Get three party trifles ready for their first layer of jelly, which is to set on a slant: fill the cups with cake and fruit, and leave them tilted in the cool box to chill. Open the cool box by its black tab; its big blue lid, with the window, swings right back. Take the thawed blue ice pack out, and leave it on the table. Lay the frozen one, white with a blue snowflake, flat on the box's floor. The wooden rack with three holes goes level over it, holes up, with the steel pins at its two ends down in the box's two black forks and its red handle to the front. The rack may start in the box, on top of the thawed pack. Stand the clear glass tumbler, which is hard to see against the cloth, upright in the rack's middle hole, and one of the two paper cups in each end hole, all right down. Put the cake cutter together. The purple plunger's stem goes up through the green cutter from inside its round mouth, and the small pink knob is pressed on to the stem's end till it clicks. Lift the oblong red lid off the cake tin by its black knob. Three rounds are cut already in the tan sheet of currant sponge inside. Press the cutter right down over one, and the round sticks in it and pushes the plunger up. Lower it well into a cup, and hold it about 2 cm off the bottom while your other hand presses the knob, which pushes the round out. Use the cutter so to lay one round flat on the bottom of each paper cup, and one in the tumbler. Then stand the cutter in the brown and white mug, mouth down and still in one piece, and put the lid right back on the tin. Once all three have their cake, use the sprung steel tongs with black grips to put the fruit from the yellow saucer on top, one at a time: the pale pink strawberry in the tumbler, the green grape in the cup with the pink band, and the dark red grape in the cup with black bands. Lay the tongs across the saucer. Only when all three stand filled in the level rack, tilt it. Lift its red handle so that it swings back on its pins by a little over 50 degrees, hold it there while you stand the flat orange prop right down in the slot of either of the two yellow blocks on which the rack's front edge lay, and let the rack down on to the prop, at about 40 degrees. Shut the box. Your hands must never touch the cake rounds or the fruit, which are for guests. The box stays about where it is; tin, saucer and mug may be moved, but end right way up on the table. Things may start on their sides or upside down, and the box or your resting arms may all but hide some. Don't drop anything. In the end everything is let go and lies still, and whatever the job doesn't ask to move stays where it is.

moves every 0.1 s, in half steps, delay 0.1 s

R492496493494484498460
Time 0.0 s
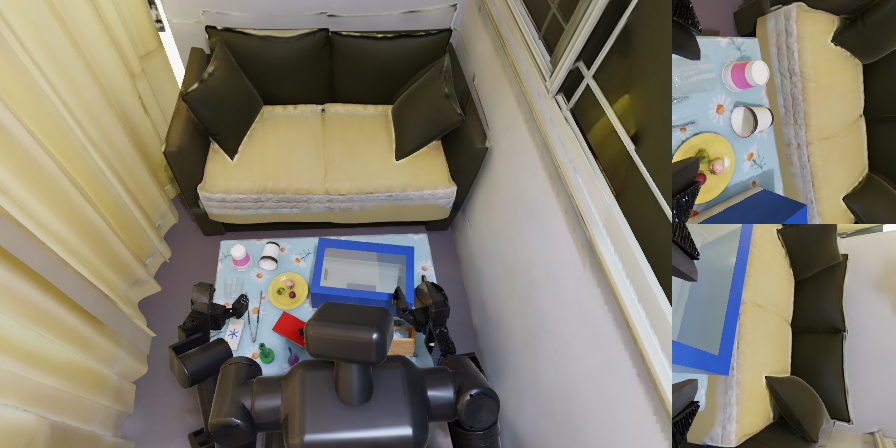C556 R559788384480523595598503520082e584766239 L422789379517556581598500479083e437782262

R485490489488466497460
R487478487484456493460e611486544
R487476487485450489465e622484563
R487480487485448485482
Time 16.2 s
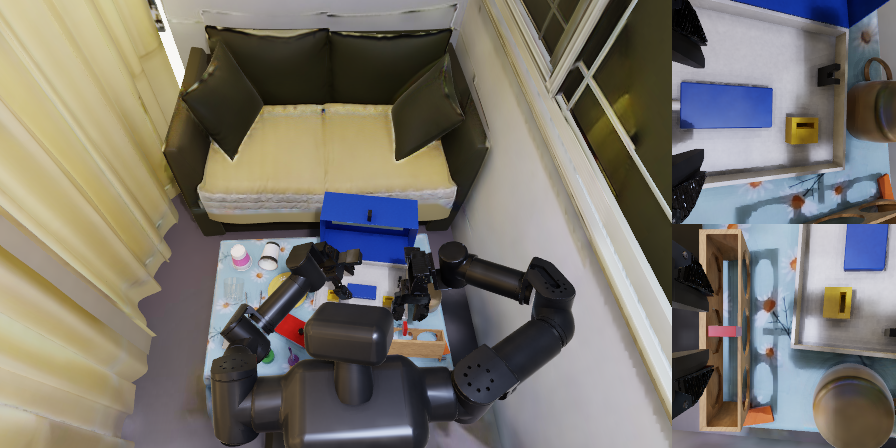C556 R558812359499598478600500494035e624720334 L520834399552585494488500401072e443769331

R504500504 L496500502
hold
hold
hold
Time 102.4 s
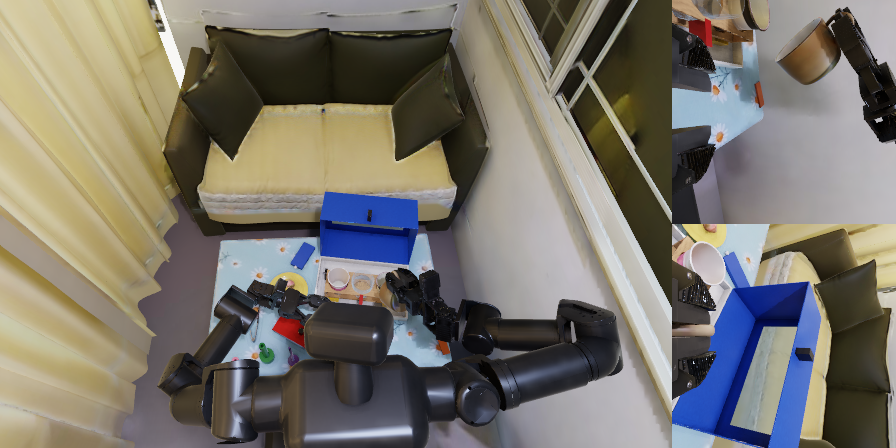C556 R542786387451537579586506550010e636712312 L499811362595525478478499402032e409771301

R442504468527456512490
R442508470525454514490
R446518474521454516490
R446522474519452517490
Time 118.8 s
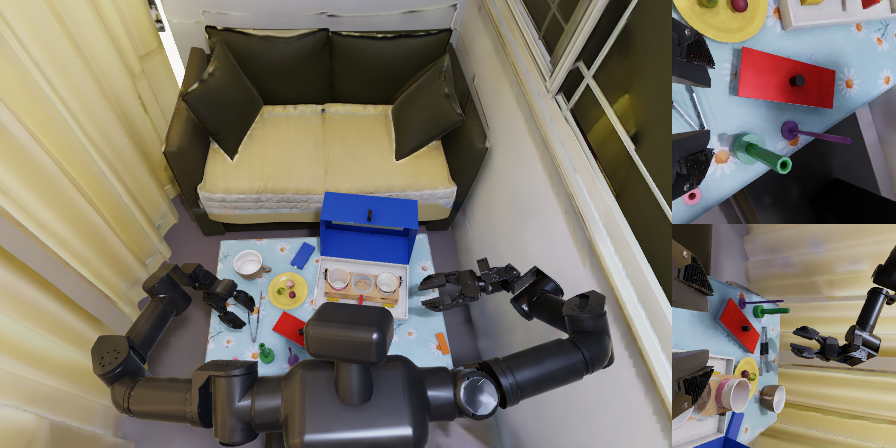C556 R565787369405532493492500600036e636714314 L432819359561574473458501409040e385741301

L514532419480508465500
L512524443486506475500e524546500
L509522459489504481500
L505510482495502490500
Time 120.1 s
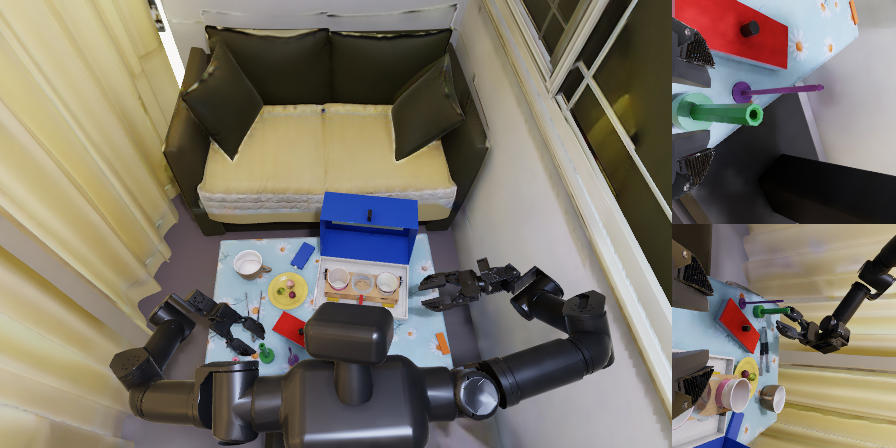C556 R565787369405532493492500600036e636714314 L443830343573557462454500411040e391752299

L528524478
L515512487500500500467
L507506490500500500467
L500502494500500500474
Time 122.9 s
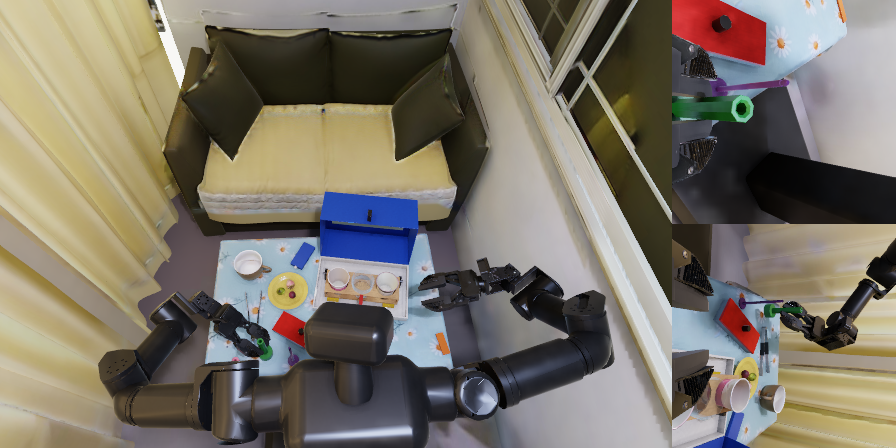C556 R565787369405532493492500600036e636714314 L446817340573556461454499411020e384743295

L532398498502512498490
L544388497504514498490
L556396496504518496490
L561412492504522498490
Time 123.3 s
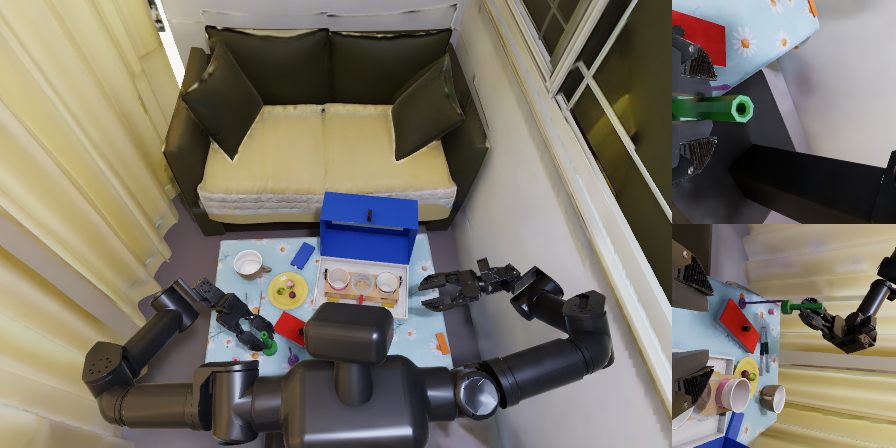C556 R565787369405532493492500600036e636714314 L454798338570556455446500416020e381736295

L567446493502524498490
L567470495502522500490
L550496496502516500490
L532508496502512500490
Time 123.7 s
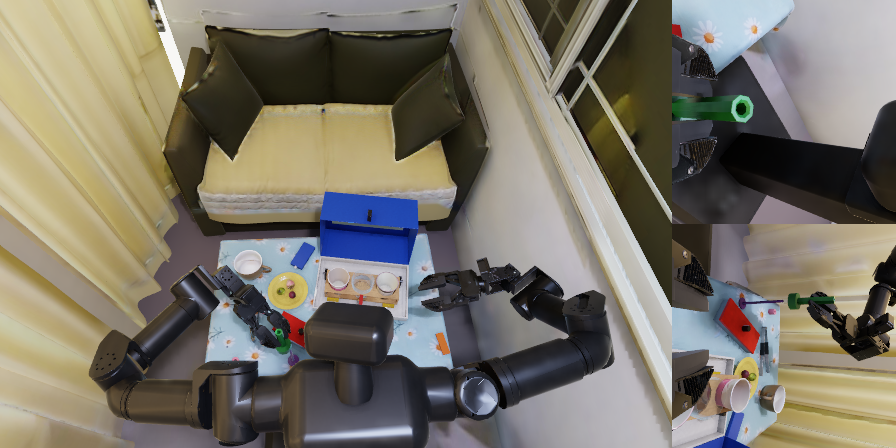C556 R565787369405532493492500600036e636714314 L465791336562556445434500425020e383739300

L514510499
L508502503
L502498504
hold
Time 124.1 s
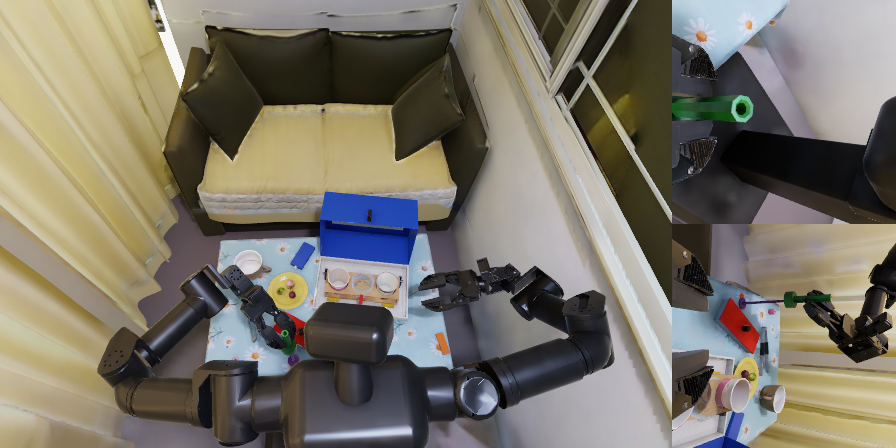C556 R565787369405532493492500600036e636714314 L467793336561556444432500426020e385742302

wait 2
L502502502
L500506504502500500490
L500508502
L502506500
L502508498
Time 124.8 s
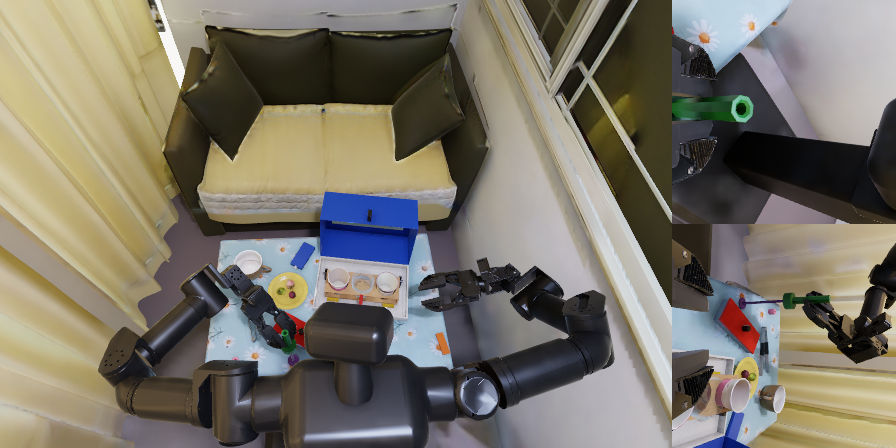C556 R565787369405532493492500600036e636714314 L467794337560557444432500426020e385742302

L502510498e498492506
L500512498e497492508
L498510502
L500510502
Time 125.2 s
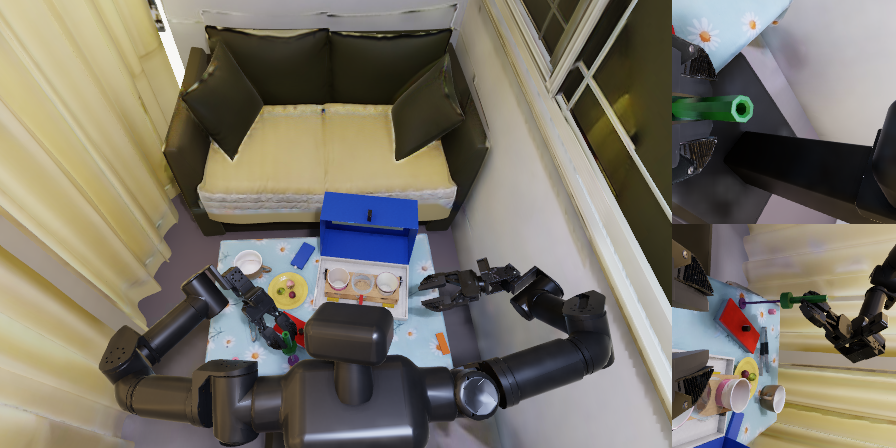C556 R565787369405532493492500600036e636714314 L467796337561557444432500426020e385741303

L502510500
L502512500
L502512498
L502512498
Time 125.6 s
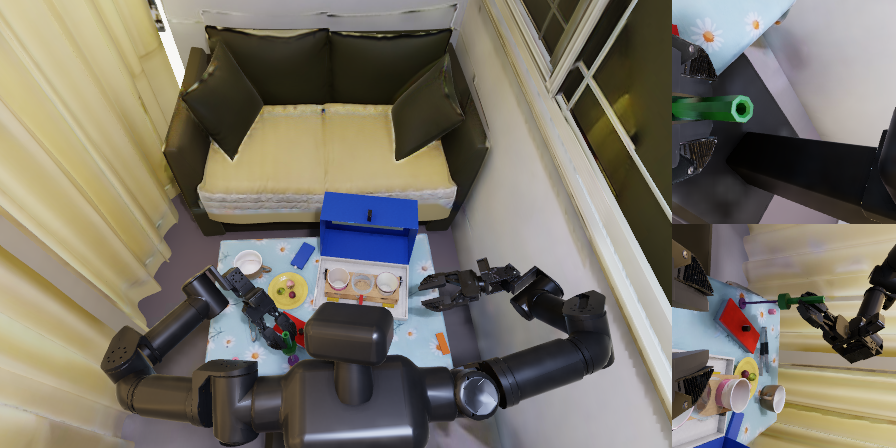C556 R565787369405532493492500600036e636714314 L467798337560557444432500426020e386742303

L502512498
L502514498e500494506
L500514498e499492508
L498510500
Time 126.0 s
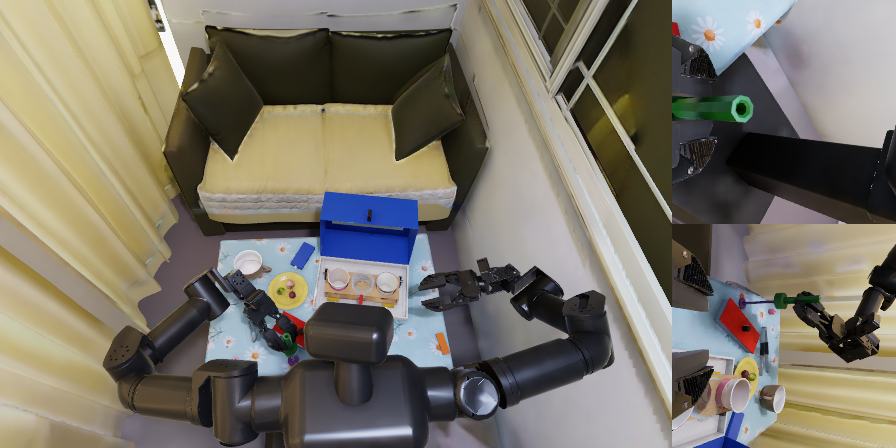C556 R565787369405532493492500600036e636714314 L467801337560557444432500427020e386743304

L500510502
L502510502
L502510500
L502512498
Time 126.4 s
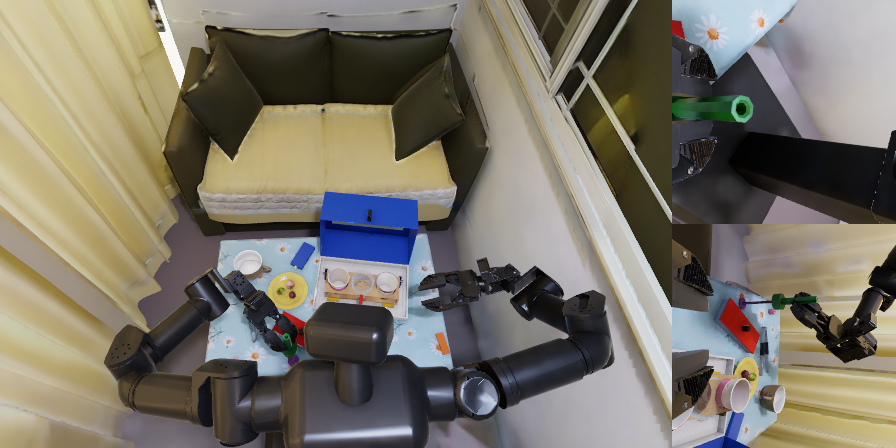C556 R565787369405532493492500600036e636714314 L467803337560557444432500426020e386743304

L500512498
L500506498
hold
hold
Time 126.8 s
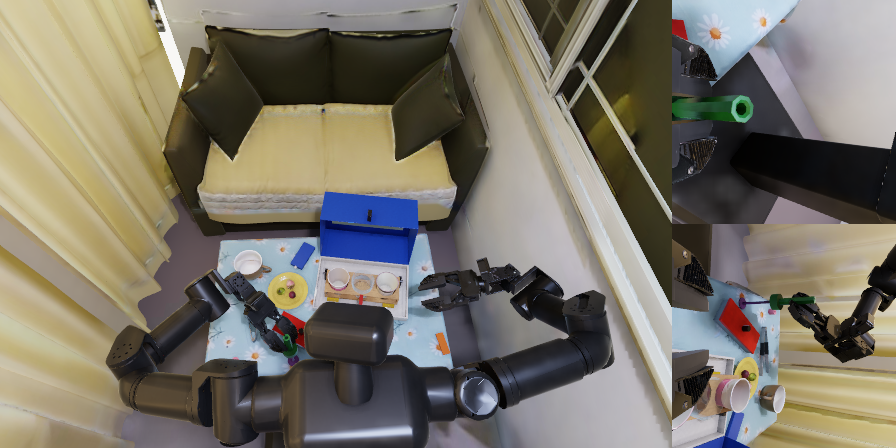C556 R565787369405532493492500600036e636714314 L467804337561557444432500426020e387744305

hold
L502520498
L502538498
L502548498
L500548498
L500548498
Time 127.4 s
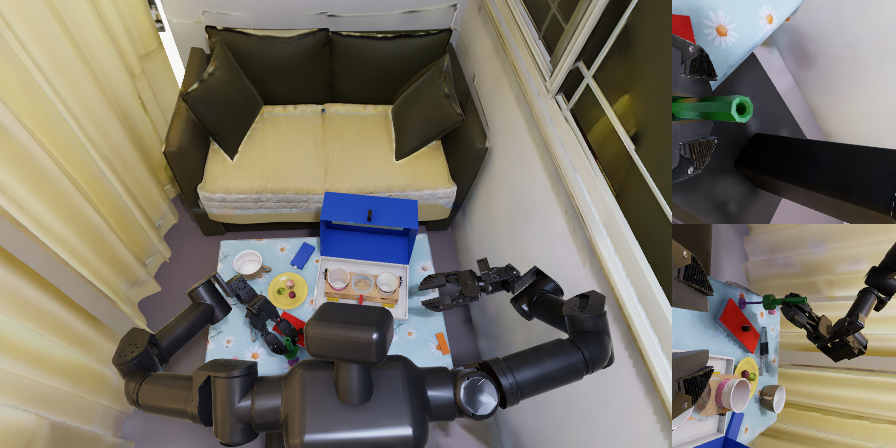C556 R565787369405532493492500600036e636714314 L467811337561557445432501427020e389747305

L500550498
L502550500
L502548498
L502548498
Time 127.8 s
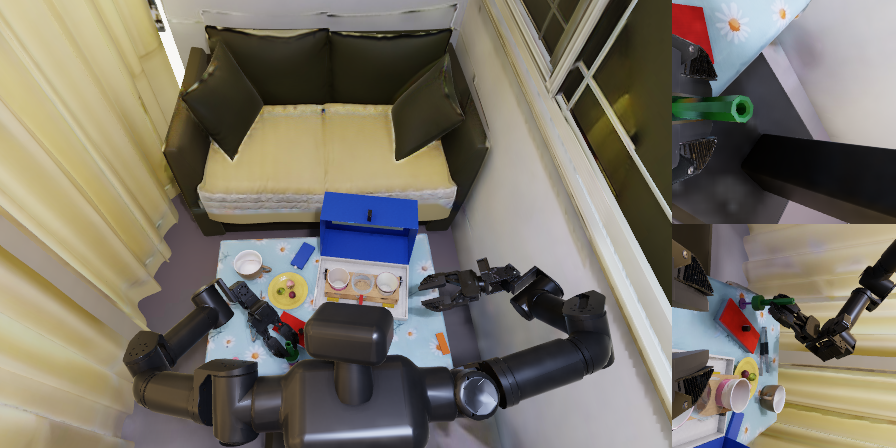C556 R565787369405532493492500600036e636714314 L467822337561557444432501427020e393752306

L500548498
L500544498
L500538500
L502522500
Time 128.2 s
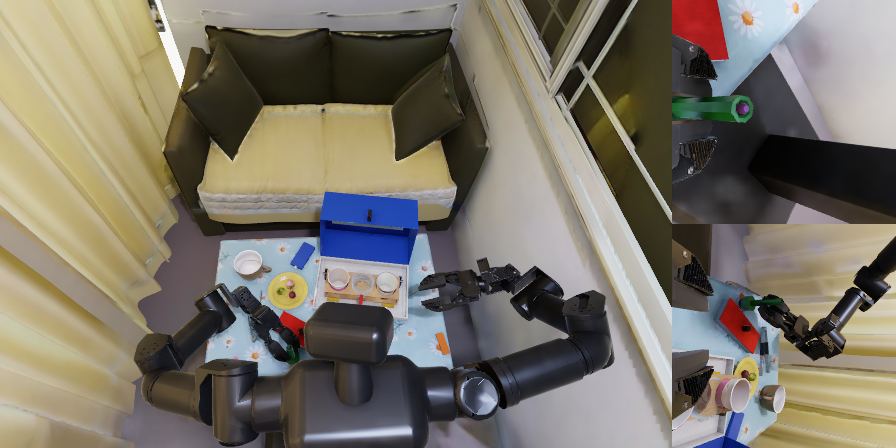C556 R565787369405532493492500600036e636714314 L467830337561557444432500427020e396756308

L502508498
hold
hold
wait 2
L500500500500500500520
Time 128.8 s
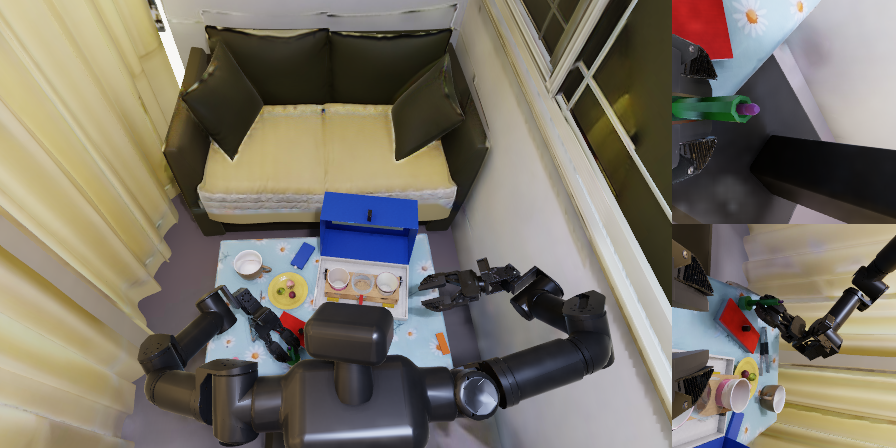C556 R565787369405532493492500600036e636714314 L467832337561557444432500426020e397757308

L500500500500500500520
L500500500500500500517
L500500500500500500508
hold
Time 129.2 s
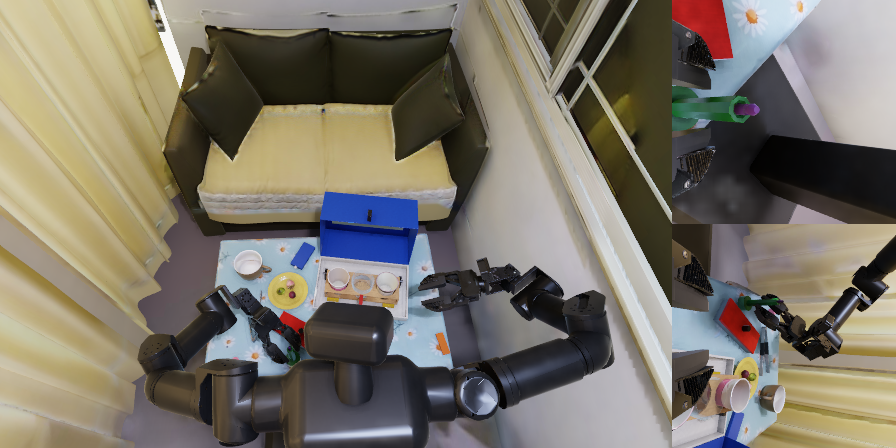C556 R565787369405532493492500600036e636714314 L467832337561557444432500426037e397757308

hold
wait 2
L487478511
L474454524
L451438537500498500506
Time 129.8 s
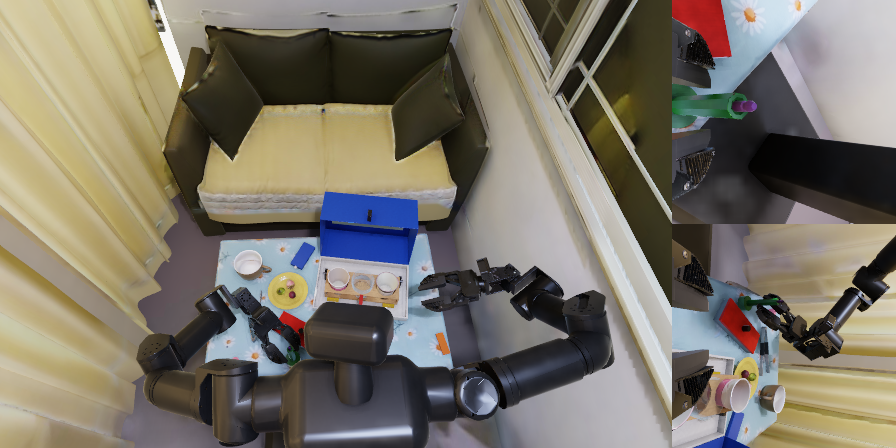C556 R565787369405532493492500600036e636714314 L465829337560556444432500427039e396756308

L435432540498496498506
L400462525494488498505
L377492511492482497500
L366520499496478506500
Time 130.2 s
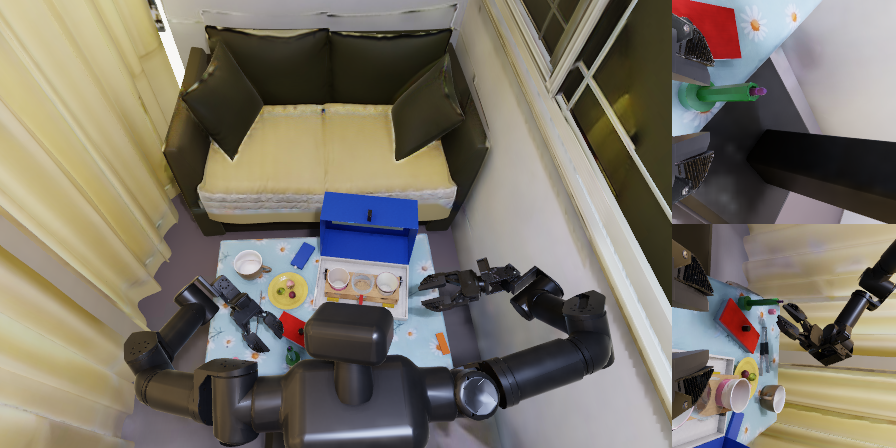C556 R565787369405532493492500600036e636714314 L450819342564553445435499424044e392751307

L372532499501476510500e483482487
L378542497507478515500
L384550498511480517500
L404548497513486517500
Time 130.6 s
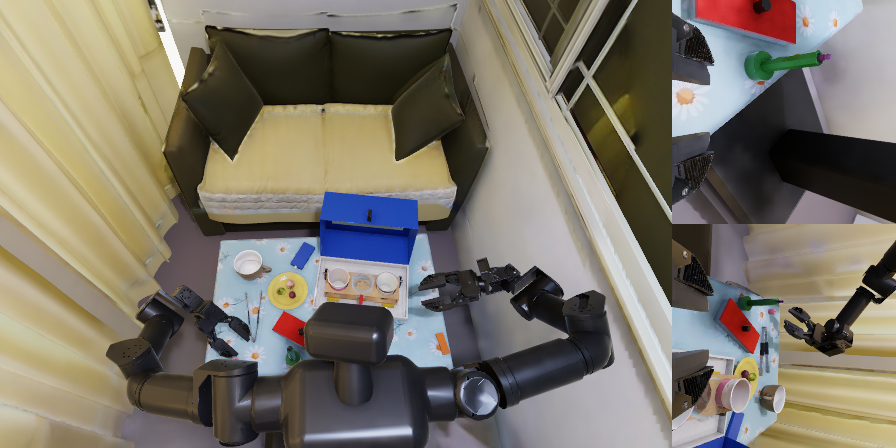C556 R565787369405532493492500600036e636714314 L425826342568559456447497415044e390749305

L422546499513490515500
L448532500511494511500
L462524501509494509500
L480510503506496504500
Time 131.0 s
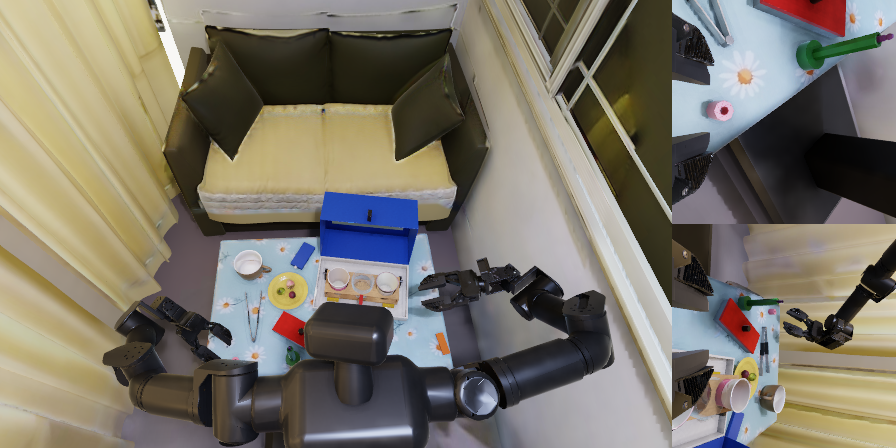C556 R565787369405532493492500600036e636714314 L411835341564569465453500412044e390750304

L492502501
hold
hold
L514516495
L531532486
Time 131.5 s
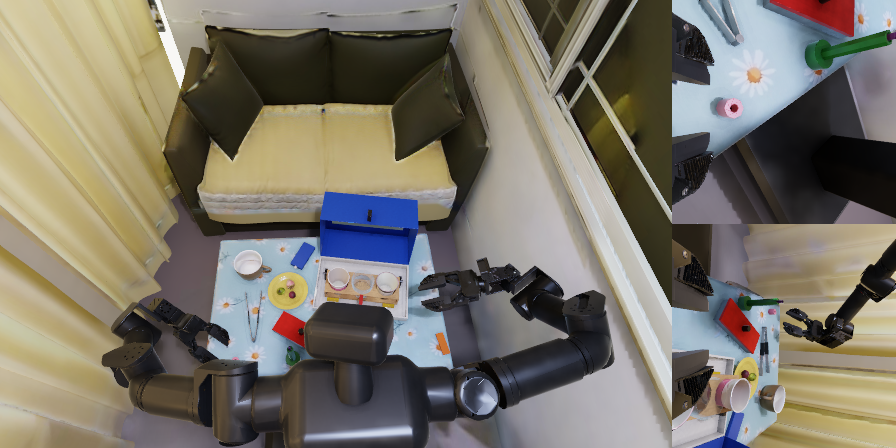C556 R565787369405532493492500600036e636714314 L410836341564570468454501411044e391750304

L540542477
L542544475
L534536478
L525528484
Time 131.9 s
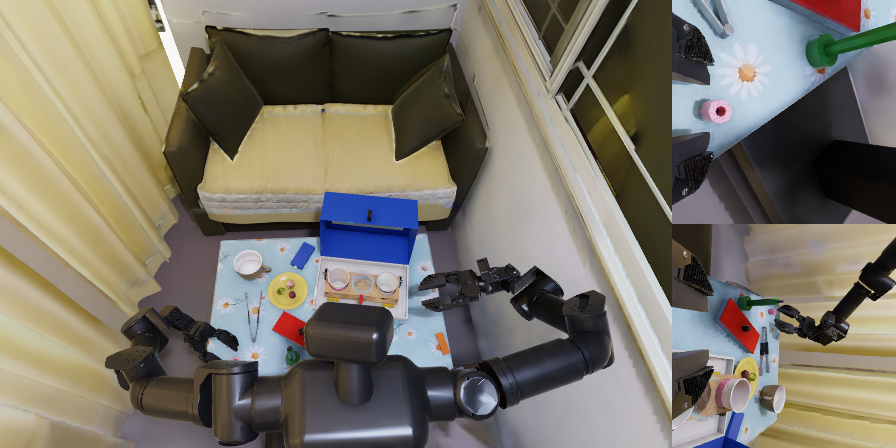C556 R565787369405532493492500600036e636714314 L417843338564570468454501411044e391752302

L513514491498502500464
L506506494498502500464
L498502498498500500472
L500502500500500500485
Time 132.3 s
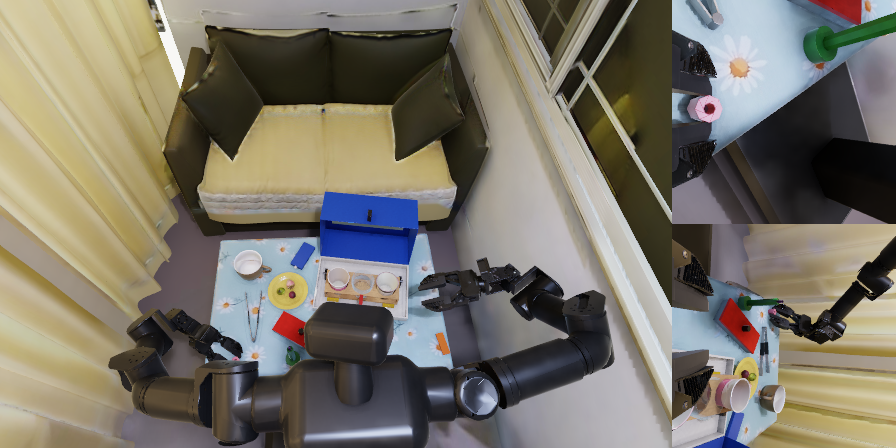C556 R565787369405532493492500600036e636714314 L419846336564570467454500411024e392753302

L500502500500500500485
L500502500500500500485
hold
hold
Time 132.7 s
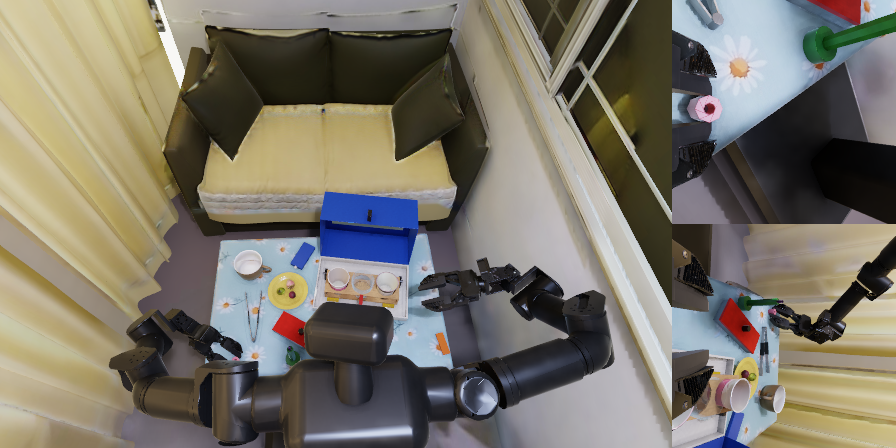C556 R565787369405532493492500600036e636714314 L419846336564570467454501411024e391752301

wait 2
L500474500502502502490
L498446500504502504490
L494456500519512513490
L496480502533520520490
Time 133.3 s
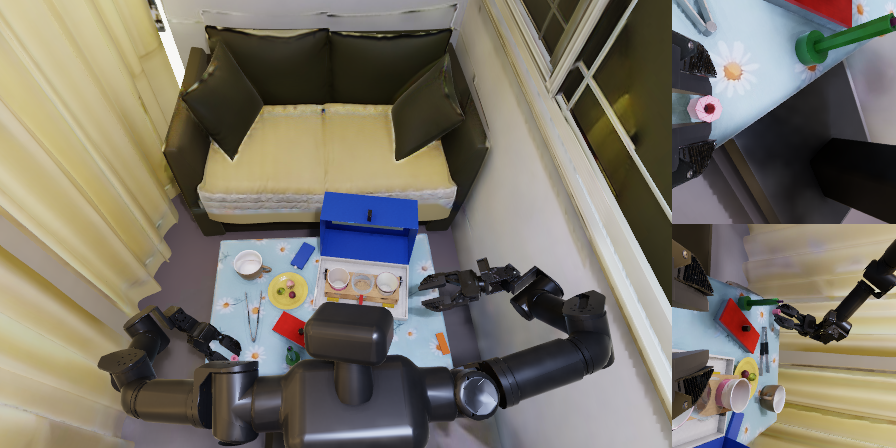C556 R565787369405532493492500600036e636714314 L419840337561573469452503412024e387746298

L498490502538526525490
L496492504540528527490
L498494504544528529490
L498494502544528529490
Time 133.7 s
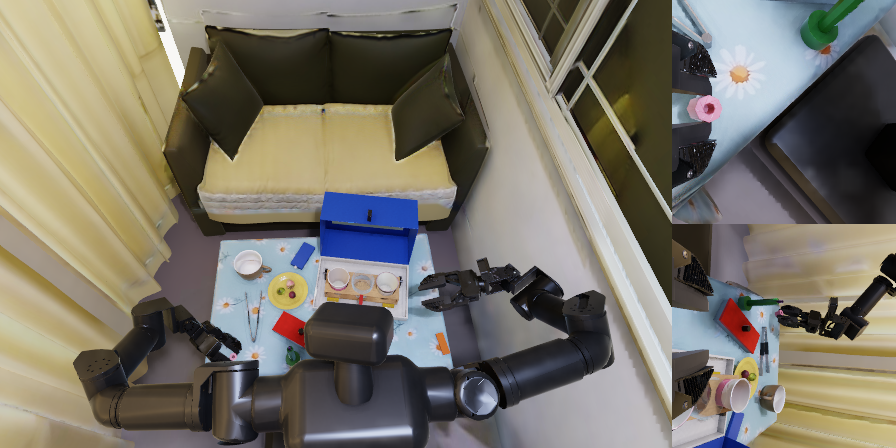C556 R565787369405532493492500600036e636714314 L418839339540591487435518426024e379728290

L498494500544528529490
L500496500542528529490
L502498494542528529490
L504498496542528527490
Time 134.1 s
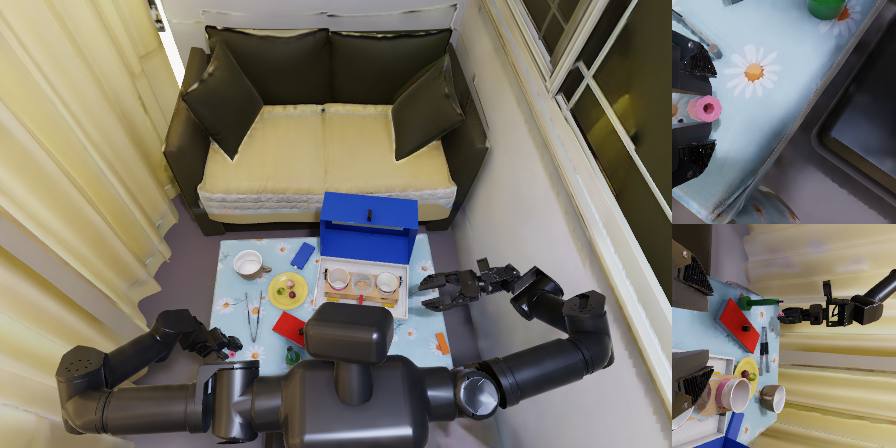C556 R565787369405532493492500600036e636714314 L416838342519597513418522448024e376714285

L505498492538526525490
L504500494536524525490
L504500494537524523490
L505502492535522520490
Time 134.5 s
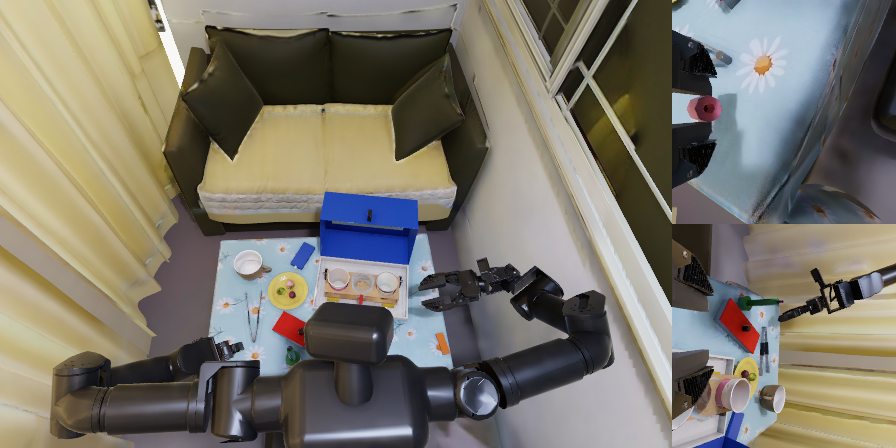C556 R565787369405532493492500600036e636714314 L416837344505592539406518471024e376710283

L503504490533520522490
L503506490531520520490
L500506494531520520490
L498506496531518520490
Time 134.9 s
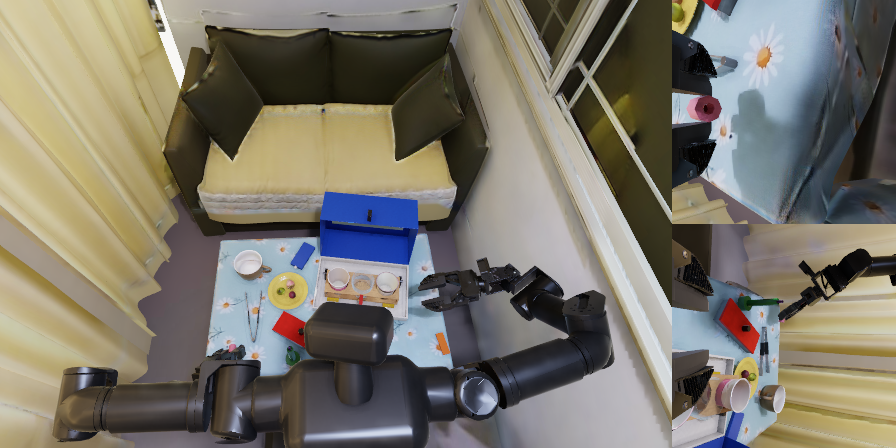C556 R565787369405532493492500600036e636714314 L416837345499580560401507489024e377717282

L500528494523514514490
L501552492515508511490
L498552496506504506490
L502544496
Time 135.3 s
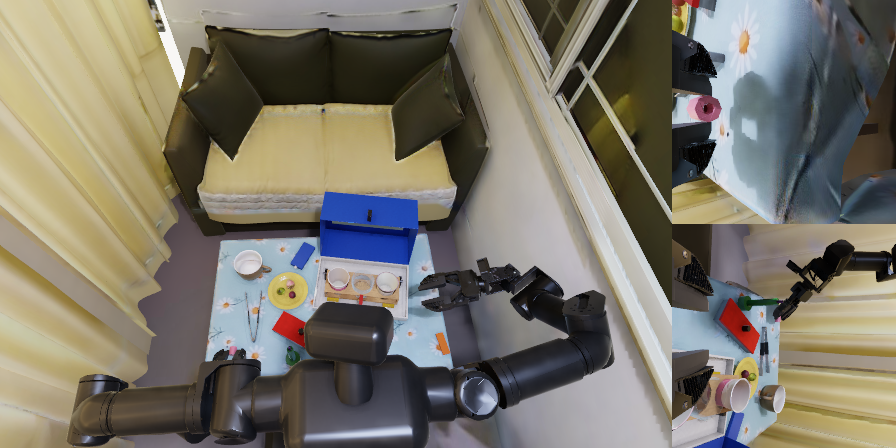C556 R565787369405532493492500600036e636714314 L416844344498572570400501497024e378727280

L498524500
L500508502
hold
hold
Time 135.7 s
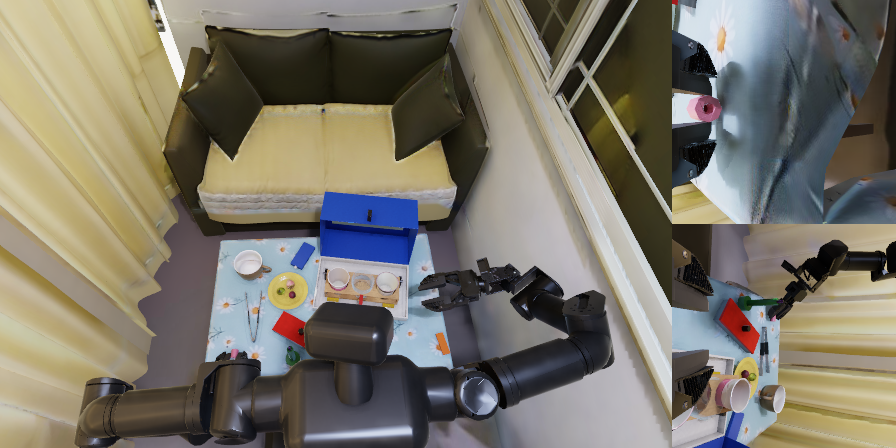C556 R565787369405532493492500600036e636714314 L416847344498572569400500497024e379731280

L500500502502500500514
L500500502502500500514
L500500500500498500512
L500500498500498500506
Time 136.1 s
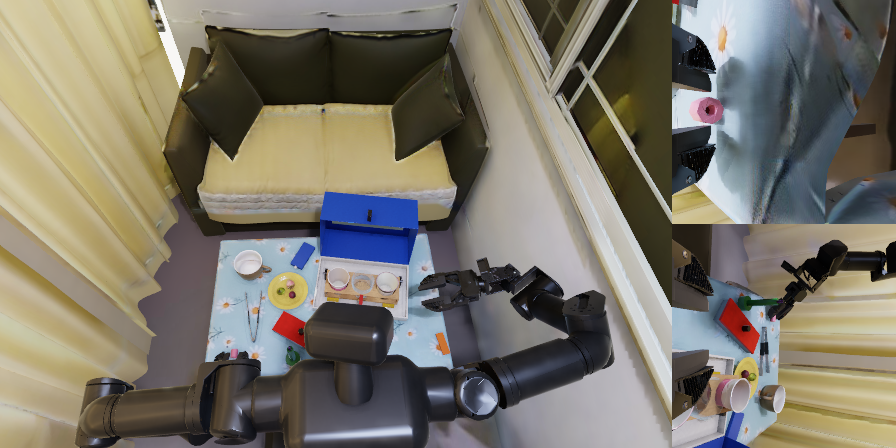C556 R565787369405532493492500600036e636714314 L416847344498571570400500497034e379731280

L502500498
L502500500
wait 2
L501478486
L500456472
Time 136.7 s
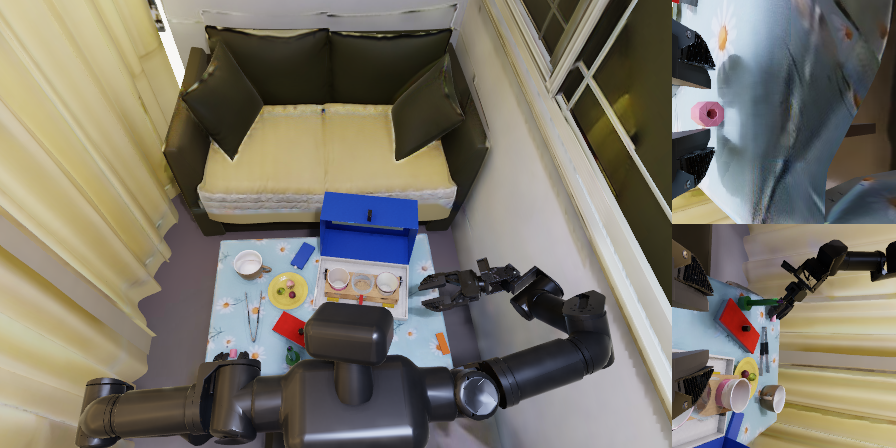C556 R565787369405532493492500600036e636714314 L416845344497571570400500496037e378729280

L501440460496500502507
L503436458492498503507
L504456478481492511506
L500482496471488518500
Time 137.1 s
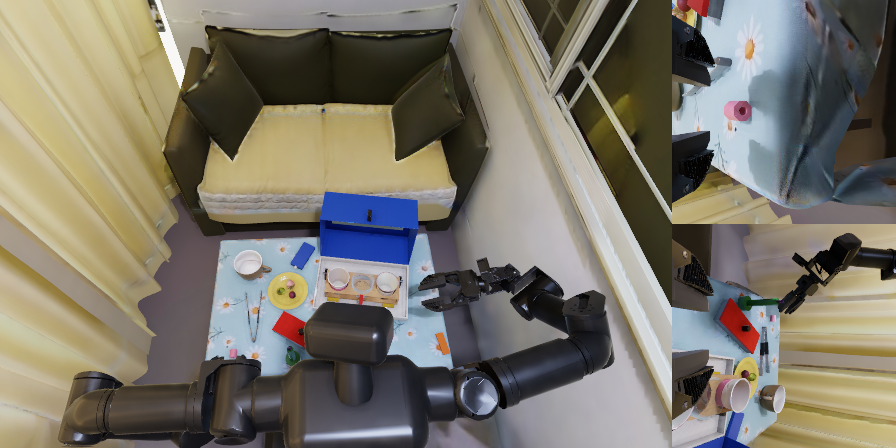C556 R565787369405532493492500600036e636714314 L415835336492576564400495493043e377719281

L505486518471488516500
L504484526473490512500
L504486526471490510500
L504486528471490508500
